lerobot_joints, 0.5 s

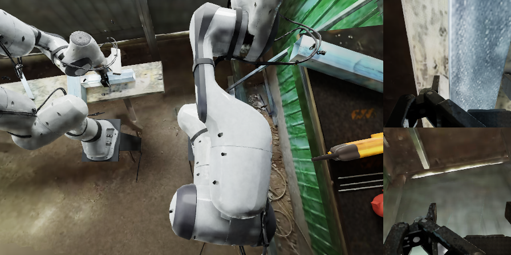R joints -6 -63 -6 -160 -1 126 -10, 347 -352 407, 49 0 -87, 3 100 2, 88. L joints 36 3 -38 -166 43 162 -144, 312 265 26, -3 17 -98, -99 -14 0, 81. Camera -113 -212 948, 14 0 -99, -1 -100 0
{"right_j1.pos": -6.0, "right_j2.pos": -63.4, "right_j3.pos": -6.3, "right_j4.pos": -160.3, "right_j5.pos": -1.0, "right_j6.pos": 126.3, "right_j7.pos": -10.0, "right_grip.pos": 100, "left_j1.pos": 36.1, "left_j2.pos": 3.5, "left_j3.pos": -38.1, "left_j4.pos": -165.6, "left_j5.pos": 43.5, "left_j6.pos": 161.9, "left_j7.pos": -144.4, "left_grip.pos": 92}

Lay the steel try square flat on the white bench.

{"right_j1.pos": -6.0, "right_j2.pos": -63.4, "right_j3.pos": -6.3, "right_j4.pos": -160.3, "right_j5.pos": -1.0, "right_j6.pos": 126.3, "right_j7.pos": -10.0, "right_grip.pos": 100, "left_j1.pos": 27.8, "left_j2.pos": -11.1, "left_j3.pos": -39.2, "left_j4.pos": -169.4, "left_j5.pos": 7.9, "left_j6.pos": 157.5, "left_j7.pos": -118.3, "left_grip.pos": 100}
